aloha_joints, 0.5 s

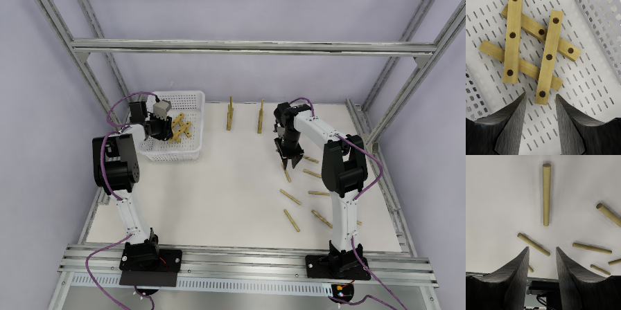R joints 21 124 103 -70 1 5, 352 -168 78, -2 -1 -100, 27 -96 0, 29. L joints 10 116 77 -6 28 23, 508 333 72, 70 -34 -63, -42 -91 3, 33. Camera -181 15 928, 56 3 -83, 4 -100 -1
[0.177, 2.022, 1.347, -0.106, 0.494, 0.394, 0.39, 0.364, 2.167, 1.806, -1.229, 0.009, 0.096, 0.34]

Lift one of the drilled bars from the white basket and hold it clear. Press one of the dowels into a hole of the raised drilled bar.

[0.174, 2.024, 1.323, -0.083, 0.477, 0.392, 0.38, 0.364, 2.168, 1.806, -1.229, 0.009, 0.096, 0.34]
